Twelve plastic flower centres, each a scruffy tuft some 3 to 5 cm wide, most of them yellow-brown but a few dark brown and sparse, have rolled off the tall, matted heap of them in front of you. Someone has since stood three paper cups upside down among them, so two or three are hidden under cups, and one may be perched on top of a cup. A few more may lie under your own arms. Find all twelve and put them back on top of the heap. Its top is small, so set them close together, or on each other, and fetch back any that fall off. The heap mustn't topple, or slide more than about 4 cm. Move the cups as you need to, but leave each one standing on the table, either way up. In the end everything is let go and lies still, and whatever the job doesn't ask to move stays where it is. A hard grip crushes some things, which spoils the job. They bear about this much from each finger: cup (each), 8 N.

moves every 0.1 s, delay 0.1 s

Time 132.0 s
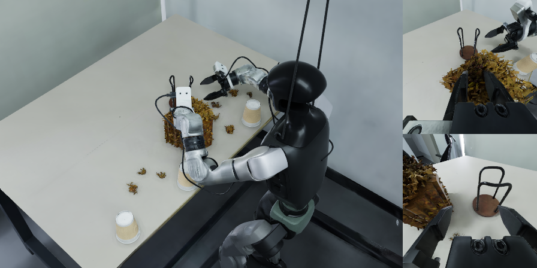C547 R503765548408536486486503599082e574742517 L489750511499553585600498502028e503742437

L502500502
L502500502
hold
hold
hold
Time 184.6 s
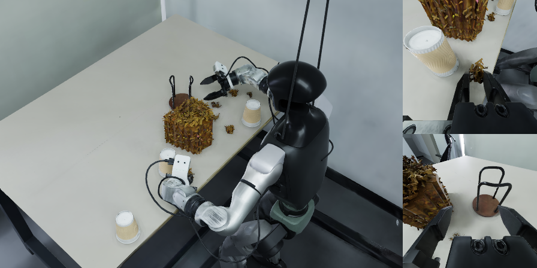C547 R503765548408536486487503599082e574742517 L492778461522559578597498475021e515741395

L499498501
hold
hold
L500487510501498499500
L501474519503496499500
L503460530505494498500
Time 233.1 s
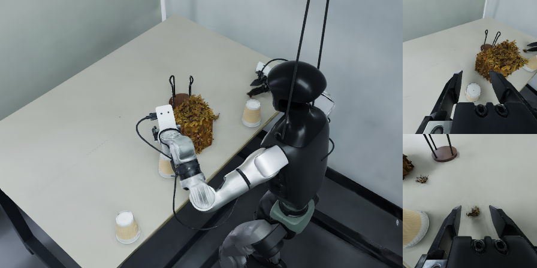C547 R551782569422560520526502597049e601743517 L473737477478549584597499526049e503730406

R500521500501500500495
R500512500501500499494
R499505499500500500494
R499504498499500499494
R499503497499500500494
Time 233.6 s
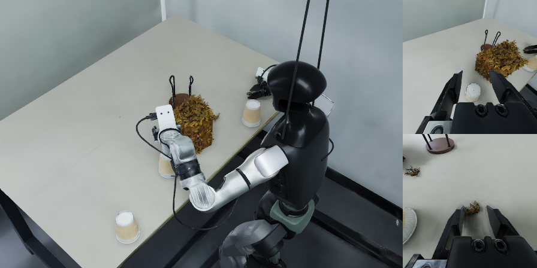C547 R551788570422559521526500597039e598745517 L473737477478549584597499526049e503730406

R499504497499499499494
R499503497499499500494
R499504497499499499494
R499503498499500500494
R500503498499500499494
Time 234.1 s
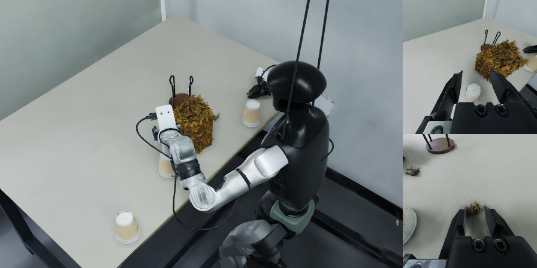C547 R551788569422559521526500597030e598745517 L473737477478549584597499526049e503730406

R500503498499500500494
R500503498499500500494
R500502498499500500494
R501502498499500500494
R501502499499500499494
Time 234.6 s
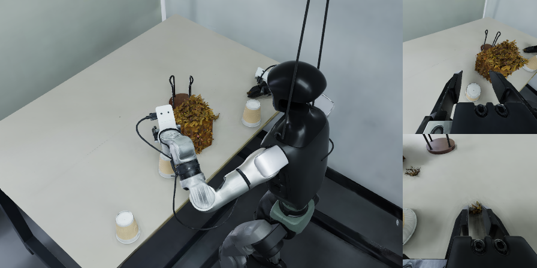C547 R550788569422559521526500597021e598745517 L473737477478549584597499526049e503730406

R501502499499500499494
R501502499499500499495
R501501499499500500495
R501498499499500500507
R501494499
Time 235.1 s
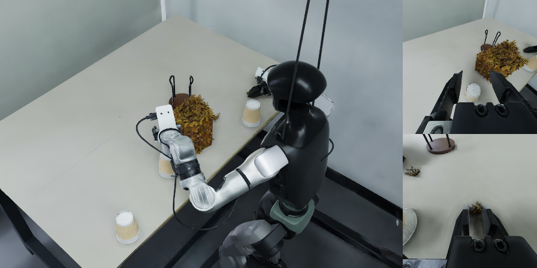C547 R550788569422559521526500597020e598745517 L473737477478549584597499526049e503730406

R501487499
R501479501
R500469504
R497459507504501503500
R495465508505500503500
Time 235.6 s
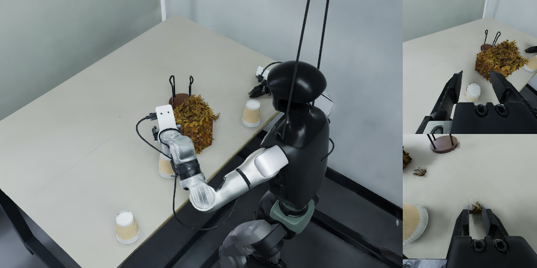C547 R552785567424563517525504597020e602744517 L473737477478549584597499526050e503730406

R496477507504500503500
R497485507504501503500
R497485508505501503500
R497485508505501503500
R498486508505500503500
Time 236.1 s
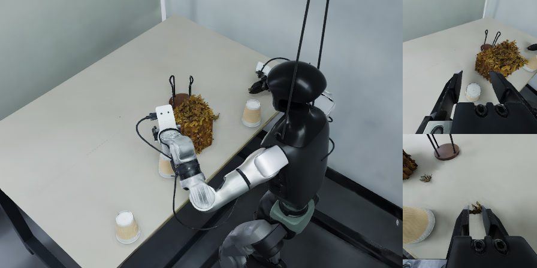C547 R551780567424563517525504597020e603742517 L473737477478549584597499526050e503730406

R498489506504500503500
R498493504502500502500
R499497502
hold
hold
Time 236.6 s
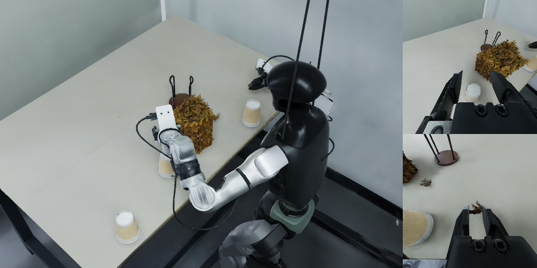C547 R550777569422560519525501597020e603742518 L473737477478549584597499526050e503730406

hold
R491492491500498501500
R480484483501496502500
R471478476501494503500
R469477474501493504500
R471478474501493504500
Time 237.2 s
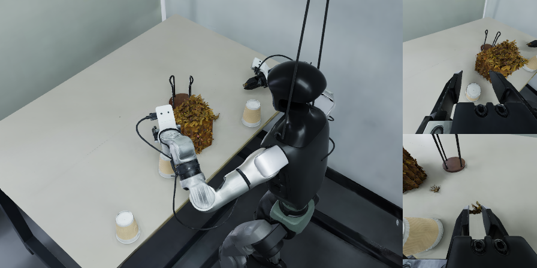C547 R544772564420558516521501598020e604742517 L473737477478549584597499526050e503730406

R480485483501496503500
R480485483500496503500
R476483480500495504500
R471479474500494505500
R480486481500495503500
